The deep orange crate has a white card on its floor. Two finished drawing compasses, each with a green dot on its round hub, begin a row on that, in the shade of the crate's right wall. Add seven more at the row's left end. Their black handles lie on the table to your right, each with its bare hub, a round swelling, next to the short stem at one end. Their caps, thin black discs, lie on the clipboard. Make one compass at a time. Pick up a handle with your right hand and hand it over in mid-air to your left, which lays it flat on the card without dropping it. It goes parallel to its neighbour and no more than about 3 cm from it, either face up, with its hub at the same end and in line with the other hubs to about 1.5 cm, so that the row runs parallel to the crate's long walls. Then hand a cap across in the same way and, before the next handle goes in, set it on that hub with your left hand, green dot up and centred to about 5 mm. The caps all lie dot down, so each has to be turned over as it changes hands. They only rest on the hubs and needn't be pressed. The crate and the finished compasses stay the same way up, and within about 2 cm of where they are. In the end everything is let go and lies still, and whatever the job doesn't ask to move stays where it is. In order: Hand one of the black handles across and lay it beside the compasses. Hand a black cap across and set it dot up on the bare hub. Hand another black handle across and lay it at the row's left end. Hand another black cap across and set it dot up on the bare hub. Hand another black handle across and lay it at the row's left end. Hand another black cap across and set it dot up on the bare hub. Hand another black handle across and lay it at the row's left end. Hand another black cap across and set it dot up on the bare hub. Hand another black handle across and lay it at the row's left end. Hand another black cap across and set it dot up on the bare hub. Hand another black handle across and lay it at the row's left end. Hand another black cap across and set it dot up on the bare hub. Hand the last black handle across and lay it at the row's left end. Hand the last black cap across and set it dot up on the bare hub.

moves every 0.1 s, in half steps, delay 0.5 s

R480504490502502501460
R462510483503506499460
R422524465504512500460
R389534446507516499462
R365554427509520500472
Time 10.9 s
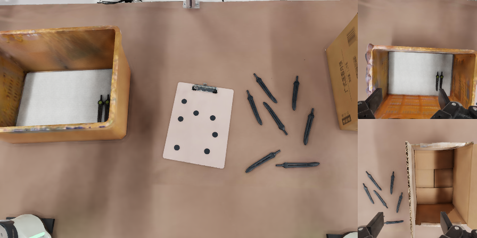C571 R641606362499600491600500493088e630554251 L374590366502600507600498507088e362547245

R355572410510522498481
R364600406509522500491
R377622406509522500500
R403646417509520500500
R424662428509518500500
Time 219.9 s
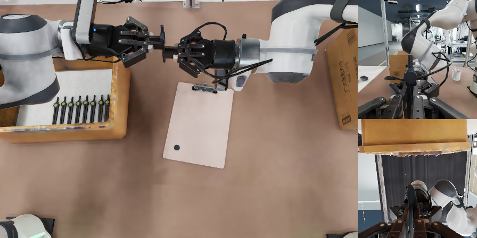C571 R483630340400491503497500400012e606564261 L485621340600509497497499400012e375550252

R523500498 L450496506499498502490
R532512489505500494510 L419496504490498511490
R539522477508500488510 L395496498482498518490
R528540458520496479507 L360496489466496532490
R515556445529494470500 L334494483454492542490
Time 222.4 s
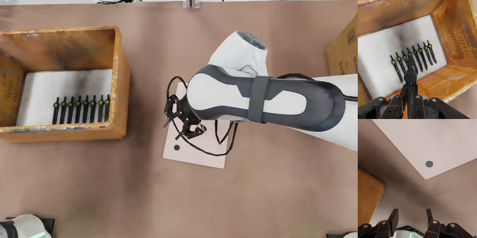C571 R485677297455584469570512429047e591562248 L364637332529596500592472472013e359544217

R494588504497494496500 L486688511496476525490
R493574501499494497500 L487680512497478523490
R493562501498494499500 L490656515498482517490
R493556496500492500500 L492634516500486513490
R493546496500492500500 L494604517501492507490
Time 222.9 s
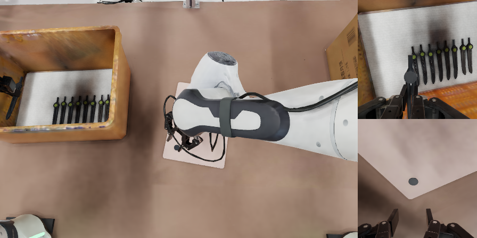C571 R486700294465586464573500431047e583571254 L362677331510599500599490492013e360545233

R494540495500494500500 L494582517500496504490
R495534493498494499500 L495556518
R495532493497494501500 L494538520
R495530493497494501500 L492526521
R495530493497494501500 L492522521
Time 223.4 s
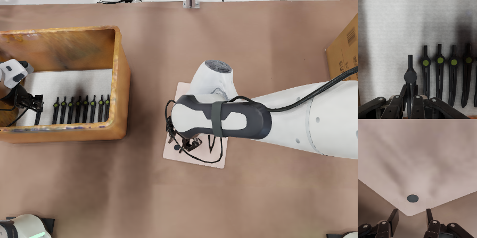C571 R486707295466587464573500431047e580576257 L361704330502600499600498502013e359549252

R495528493497494501500 L493516519
R493526492497494501500 L491514518
R493524492497494501500 L491512518
R493522492497494501500 L490510520
R493522492497494501500 L490508520
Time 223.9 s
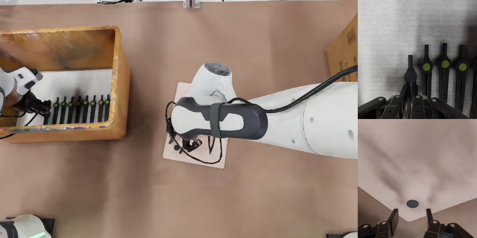C571 R486709295466587464573500431047e579577257 L362709330502600499600498502013e358552259

R495522493497494501500 L490508520
R495520493 L491506518
R497514496 L491508518
R498506499 L492508516
L496506512
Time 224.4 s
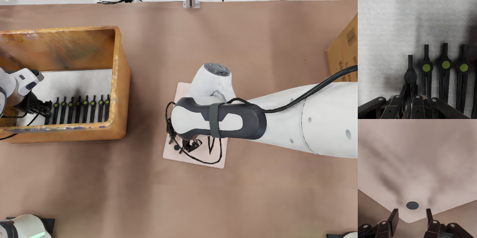C571 R486710295466587464573500432047e579578258 L362710330502600499600498502013e358553260

R504498500 L499504506
R507498499
R508498497
R506498496
R506498496 L501496498
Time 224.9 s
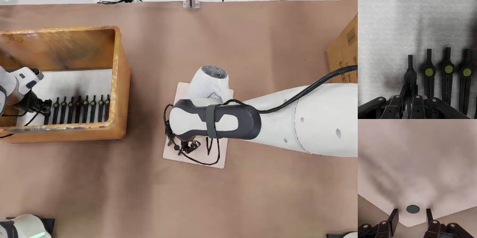C571 R485713295466586463574500433047e578580259 L361711332500600499600500502013e358554261

R505498496 L501496498
R505498496 L501496498
R502498496 L501496498
R502498496
R502498496 L499496497
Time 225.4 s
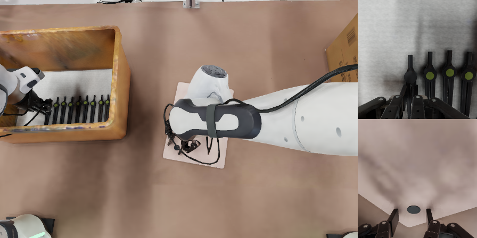C571 R485713295466586462575500433047e578580259 L361712332500600499600500502013e358554262

R502498496 L499496497
L499496497
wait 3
L500500496
L500500496
L500500496
L500500496
hold
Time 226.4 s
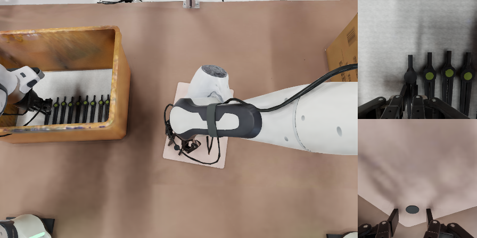C571 R485712294467586462575499434047e578580259 L361711333500600499600500502013e358554262

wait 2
R503502499501500498460 L500500500500500500514
R503504499503500499460 L500502500500500500509
R503504499501500498460 L500502500500500500509
R503506499500500500465
R503508499500502500474
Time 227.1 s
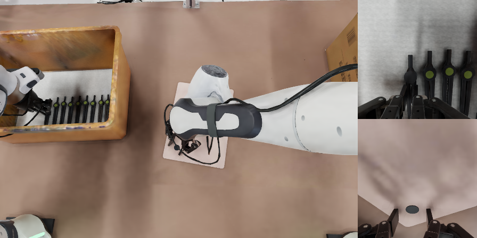C571 R485712294467586462575499434047e578580259 L361711332500600499600500502013e358554262

R503508499500502500480
R503486499500502500480 L500480500
R503464499500502500480 L500458500
R501416503501502503490 L501420498
R501372507502502505490 L502390496
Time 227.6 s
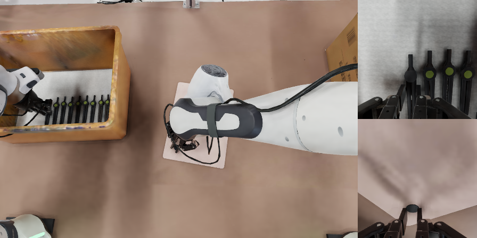C571 R485712294467586462575500434020e579579259 L361711332500600499600500502021e358553260

R503330517501502516490 L504348493
R507306526502502526490 L507318490498502495500
R510300541501508546490 L505298489499508488535
R512304551500510563490 L505290491500512482535
R516328562499514578490 L504290493501516476531
R518350570499516585490 L500294496499518470522
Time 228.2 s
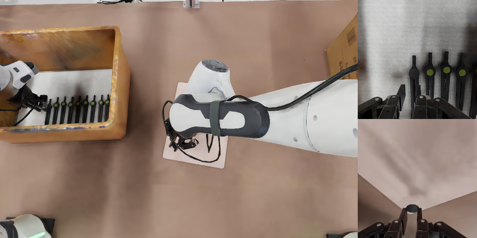C571 R484696296464585463575503433020e584572256 L360696333499600500600501504021e359549248

R515372577501516590490 L510300498500522464512
R508384581502514593490 L521302504502524461500
R500388588504508594490 L560318510505530451500
R494390596506506598490 L596332515506536445500
R488392606509502601490 L641374522509540437500
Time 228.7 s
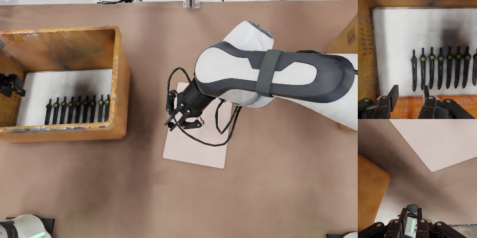C571 R485663307429562466561530427020e598561253 L360658332510600500600490499054e360544224

R480396618512500605490 L671410526513540435500
R478406623513500598490 L688454528516538434500
R478414623511502593490 L694484529517536437500
R480428613508506581490 L694502529518534438500
R484438602508508569490 L693514531522530439500
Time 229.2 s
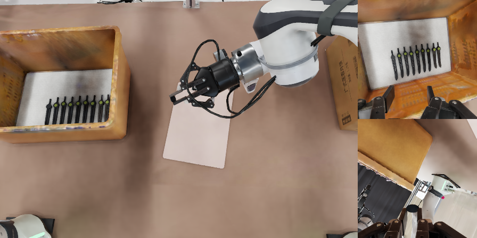C571 R488644317407518468536555425020e607564260 L371628332537593501592464484056e359544214

R487454583505508552490 L690518536526524439500
R491464570504508540490 L688520537528520440500
R493476557504508527490 L688520537530516441500
R496482547504510518490 L689520538532514442500
R499488542503510513490 L690520541534510443500
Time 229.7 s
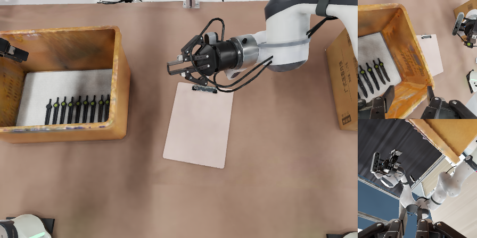C571 R487629330411471465506569428020e609579275 L408621333571570497564434461056e358544219

R502490537504510511490 L690522541534508443500
R501492534502510510490 L679522544533504449500
R501494534502510510490 L669520548530502455500
R502498528501508507490 L641516545522502466500
R501502521502504505490 L619512540514500478500
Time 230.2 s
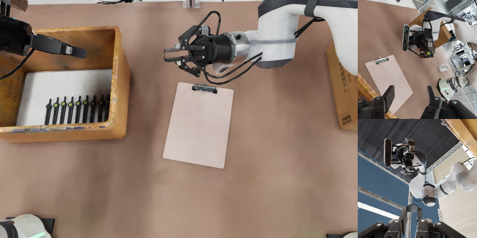C571 R485625335415460464498569428020e608589281 L445622335593536496528423443056e362545232

R501502512 L588508538509498487500
R500500504 L570504535506498492500
L552506535505496496500
R497498496 L544508533505494498500
R500498496 L531510532505494498500
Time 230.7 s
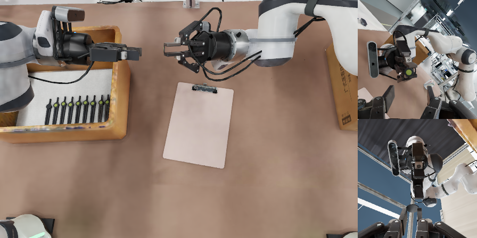C571 R486624339416457467492570429020e608590282 L477625336599512496505428431056e371548247

R500500496 L523512530504494497500
L516512531503494499500
L513512531503494499500
L511510530503494499500
L512510529503494499500
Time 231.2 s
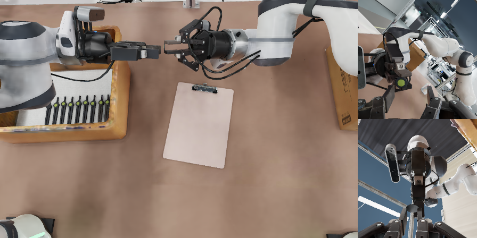C571 R485624340416456467491570429020e608592283 L484624337599509495503428430056e374550251

L512510524
L507508517
L504504511
L499500506
L496498503
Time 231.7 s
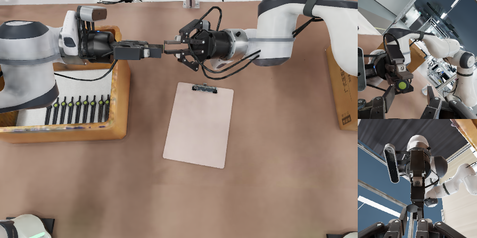C571 R485624340416456467491570429020e608592283 L485625338599509496504429430056e375551252

L496496500
L497498496
L498498495
L498498495
L498498495
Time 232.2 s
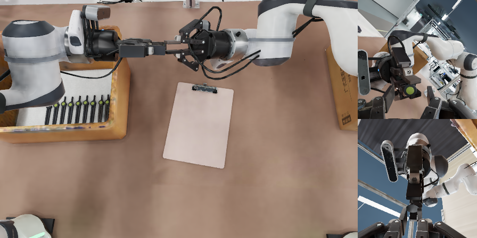C571 R485624340416456467491570429020e608592283 L486626341600509497504429430056e376552255

L497498496
L497498496
L497498496
L497498496
L497498496
L497498496
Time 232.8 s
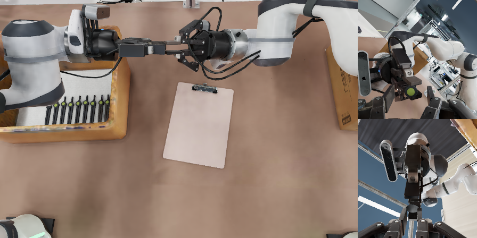C571 R485624339416457467492570429020e608591283 L486626341600509497504429430056e376552255

L497500496
L497500496
L497502496
L497502496
L496502498500500500460
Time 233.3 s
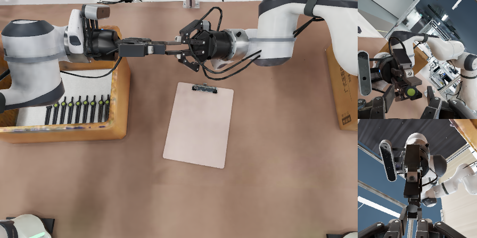C571 R486624339416457467492570429020e608591283 L486626341600509497504429429056e375552255

L498500499500500500460
L500500500500500500460
L500500500500500500460
L500500500500500500468
L500500500500500500478
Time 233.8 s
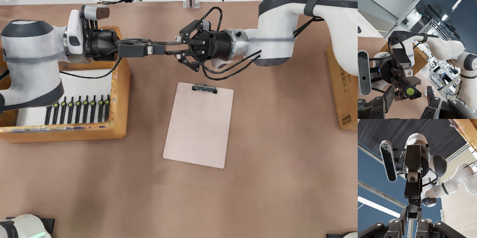C571 R486624339416457467492570429020e608591283 L486626341600509497504429430052e375552254

L500498500500500500480
L500498500500500500480
L500498500500500500480
hold
R499500502498500499518
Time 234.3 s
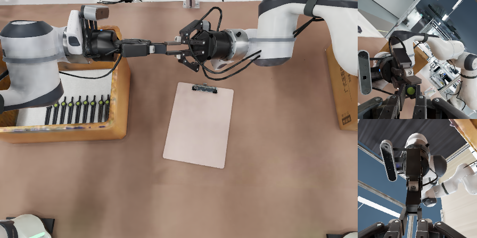C571 R486624339416457467492570429020e608591283 L486626341600509498505429430020e375551254

R499500502498500499518
R499500502498500499518
R499500502500500500511
R516508508 L478500500
R533516515499500497500 L457500501
R561518513499500488500 L426498500504502509490
R584512507498500481500 L403496496510504516490
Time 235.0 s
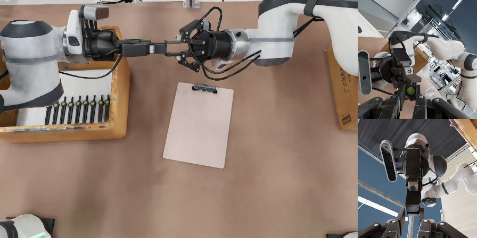C571 R486624339416457467492570429036e608591283 L486626341600509498505429429020e375551254

R609504497498500468500 L368492491514508530490
R626494486499500459500 L344488485519508539490
R620488476498500456500 L320486483521508547490
R607488471499500457500 L310486482521508551490
R574492470499500466500 L305488482522510554490
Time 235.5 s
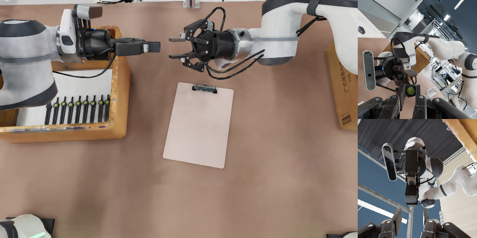C571 R491628342414461467495570429038e611588281 L478626342599513499508431428020e372550250

R546500472499502475500 L307490483521510556490
R519504476498502486500 L309492483518512556490
R506508480497500492500 L310494482517514556490
R499508484 L310494482515518555490
R498508490 L308492485515520555490
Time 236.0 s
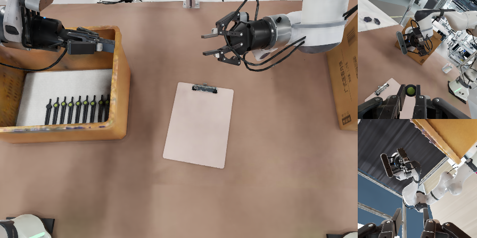C571 R513627342407484467513569429038e619575274 L441624342590544498522451416020e363545236

R499504493 L307492491512520556490
R498502495 L308492494512522556490
R498500495 L309512497511526557490
R497498496 L310532498510530559490
R497498496 L335578499507530557490
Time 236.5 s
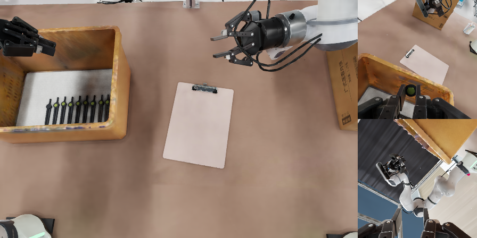C571 R515627340406488467516568429038e620570270 L404623340568573500529474408020e358544224

L357616499504530554490
L400656503503526547490
L435686505502524539490
L465700502502520532490
L483704503499520529490
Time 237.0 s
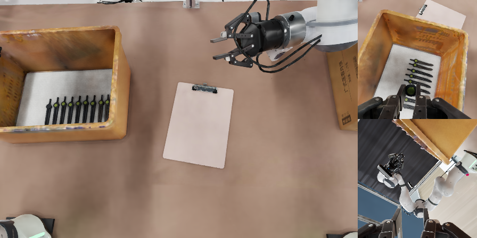C571 R514628339406489467517568429038e620570270 L372626339540592501523491403020e357544221

L492702503498518526490
L495702504498518526490
L499692506499516524490
L501684507497516523490
L500656509497510519490
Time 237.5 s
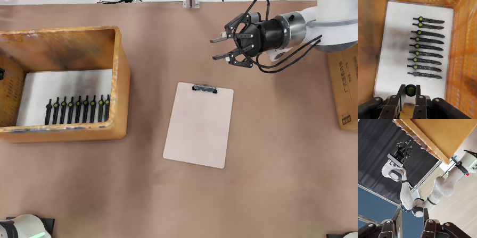C571 R514628339406489467517568428038e620570270 L360657338517598501513499401020e358544229

L502634510497508514490
L501604512497504510490
L499584511497502505490
L501560512
L503544513
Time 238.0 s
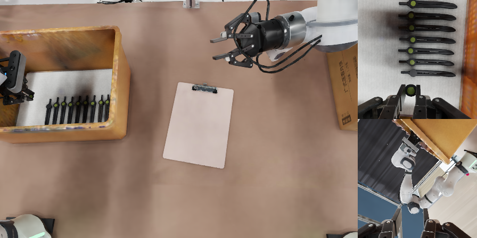C571 R514628339406488467517568428038e620570270 L360691338504600501504500400020e359548247

L504532513
L504526513
L503522513
L503520513
L503516513
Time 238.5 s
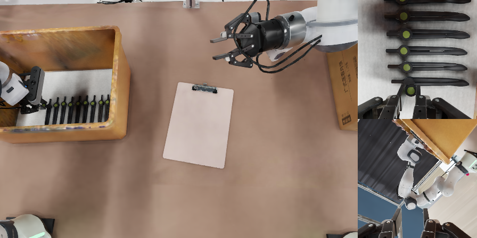C571 R514628339406488467517568428038e620570270 L360706337501600500503500400020e360553260

L503514513
L503514513
L503512513
L502512510
L499510506
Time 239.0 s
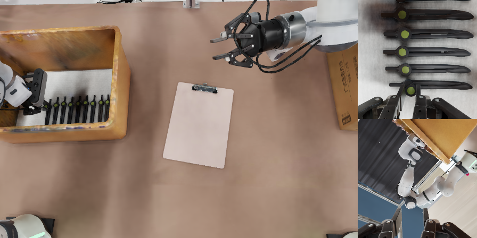C571 R514628339406488467517568428038e620570270 L360708337501600500503500400020e360554262

L498506504
hold
hold
L499496497
L498496495
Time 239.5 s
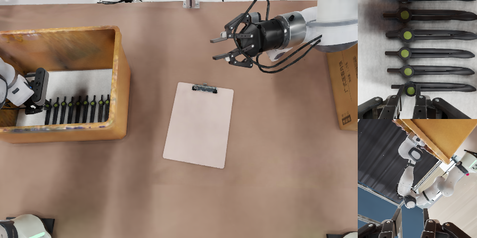C571 R514628339406488467517568428038e620570270 L360710339500600500503500400020e361555264

L498496495
L498496495
L498496495
L498496495
L498496495
L500496496
L499496497
L499496497
L499496497
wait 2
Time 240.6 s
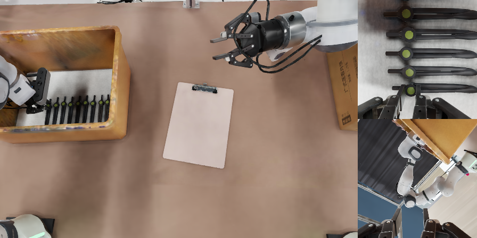C571 R514628339406488467517568428038e620570270 L360710339500600499503499400020e361555265

hold
hold
hold
hold
hold
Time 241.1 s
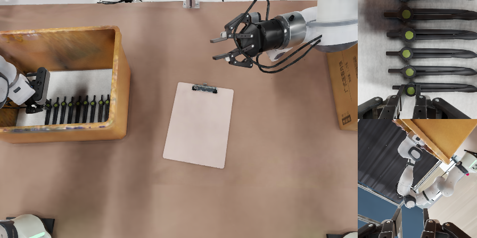C571 R514628339406488467517568428038e620570270 L360710339500600499503499400020e361555264

hold
L499500502502500501514
L499500502502500501513
L499500502502500501513
L499500502502500501506
L501502503
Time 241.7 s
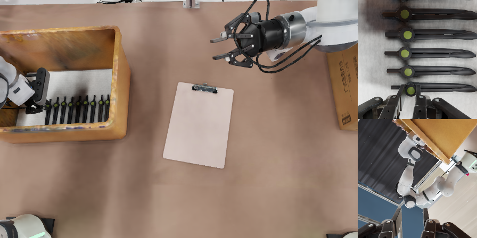C571 R514628339406488467517568428038e620570270 L360710338500600499503499400020e361555264

hold
L501478503
L503456504
L502418501
L502388496
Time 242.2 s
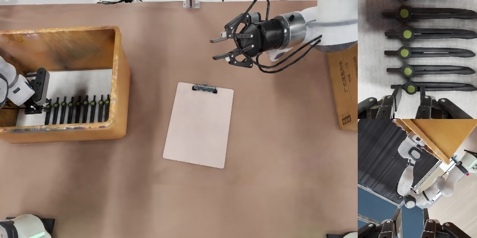C571 R514628339406488467517568428038e620570270 L360709338500600499503499400033e361554263

L502348492
L503318490
L504300488
L503292490
L504302493
L505318496
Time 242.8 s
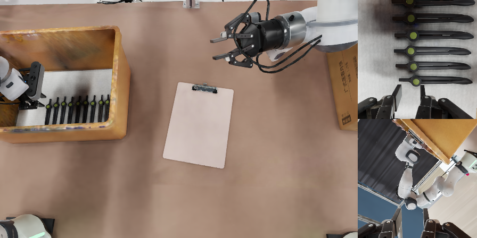C571 R514628339406488467517568428038e620570270 L360697340500600501503501400033e360550253

L506350496
L509378500
L510418503
L511444505494502499500
L512472506494502499500
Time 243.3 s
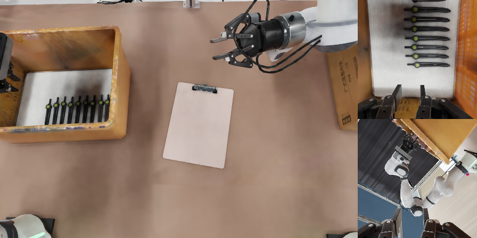C571 R514628339406488467517568428038e620570270 L359660339500600502503502400033e359544230

L512486508494502499500
L513494509494502499500
L513496509
L513496509
L513496509
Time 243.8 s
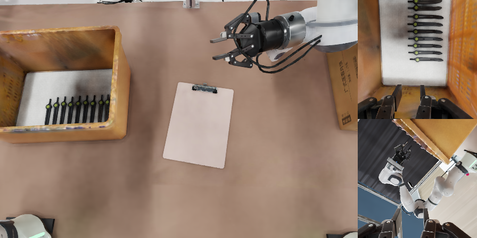C571 R514628339406488467517568428038e620570270 L358643338500600502504502400033e358544220

L512498511
L509500509
L505502507
L503502504
hold
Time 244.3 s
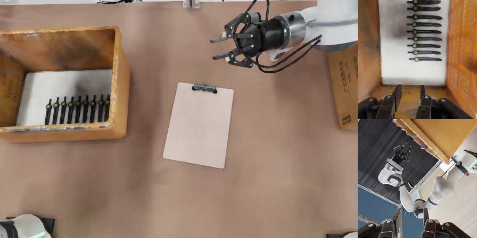C571 R514628339406488467517568428038e620570270 L359642338499600500503500400033e358544221

hold
L504498497
L504498497
L504498497
L504498497
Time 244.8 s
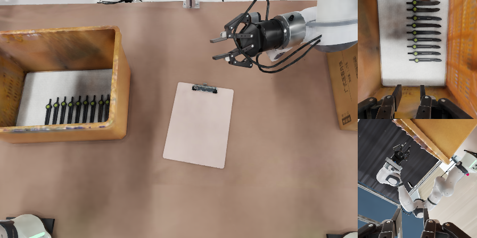C571 R514628339406488467517568428038e620570270 L360642339499600499503499400033e359544223

L502498496
L502498496
hold
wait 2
L497502496
L497502496
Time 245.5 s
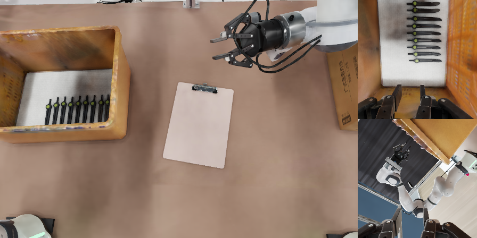C571 R514628339406488467517568428038e620570270 L360642339500600499503499400033e359544224

L499504497
L499504497
L499502497
hold
hold
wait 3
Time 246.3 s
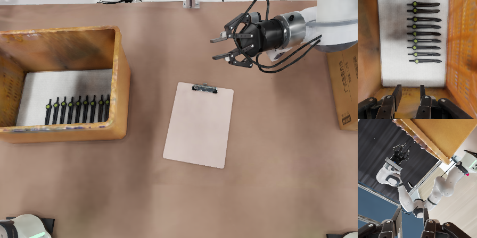C571 R514628339406488467517568428038e620570270 L360642339500600499503499400033e359544223

hold
hold
hold
hold
hold
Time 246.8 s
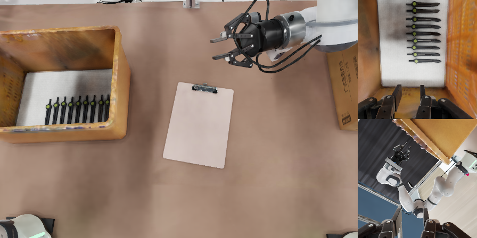C571 R514628339406488467517568428038e620570270 L360642339500600499503499400033e359544223

done
